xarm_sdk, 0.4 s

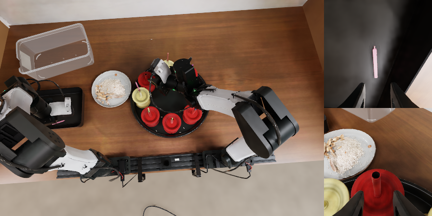R 338 33 126, 49 75 -45, 83 -56 -1, 31. L 211 457 66, -6 14 -99, -97 -23 3, 24. Camera -8 11 812, 29 -1 -96, -7 -100 -1
right.set_servo_cartesian([337.6, 33.2, 125.6, -178.5, -63.2, 55.0])
right.set_gripper_position(286)
left.set_servo_cartesian([210.6, 456.9, 65.7, 178.2, 8.7, -76.9])
left.set_gripper_position(217)

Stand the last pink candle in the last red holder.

right.set_servo_cartesian([337.6, 33.1, 125.6, -178.3, -63.2, 54.8])
right.set_gripper_position(295)
left.set_servo_cartesian([212.6, 455.4, 60.9, 179.3, 7.4, -76.3])
left.set_gripper_position(222)
